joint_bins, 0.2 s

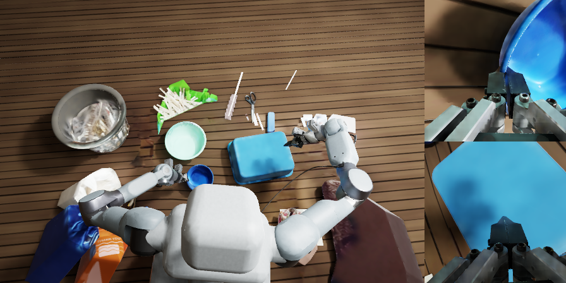R joints 3 38 -58 45 37 -1 -77, 513 -365 266, -3 55 -83, 94 -27 -21, 0. L joints 47 -37 33 -91 -114 27 -29, 304 184 64, 10 -36 -93, 23 -90 37, 2. Camera 16 24 1502, 36 2 -93, 8 -100 1

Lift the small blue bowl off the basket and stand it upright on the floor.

128 128 128 128 128 128 128 0 128 125 129 133 131 128 131 0
